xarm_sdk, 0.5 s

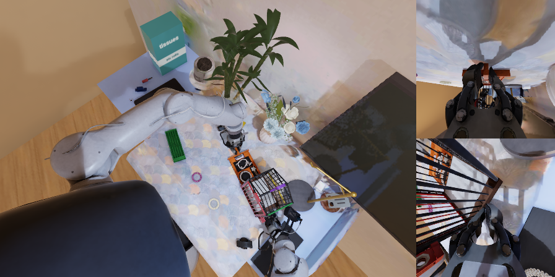R 491 -109 17, 24 67 -70, 50 -71 -50, 0. L 498 226 19, -1 -40 -92, 100 -1 -1, 10. Camera 230 -11 1020, 15 33 -93, 91 -41 0
right.set_servo_cartesian([490.6, -109.3, 16.9, -144.6, -30.2, 15.3])
right.set_gripper_position(0)
left.set_servo_cartesian([497.5, 226.4, 18.7, -179.3, 23.7, 89.8])
left.set_gripper_position(74)

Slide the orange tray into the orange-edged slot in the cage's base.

right.set_servo_cartesian([490.7, -109.5, 16.9, -144.6, -30.2, 15.3])
left.set_servo_cartesian([497.5, 186.0, 18.3, -179.3, 23.5, 89.8])
left.set_gripper_position(0)
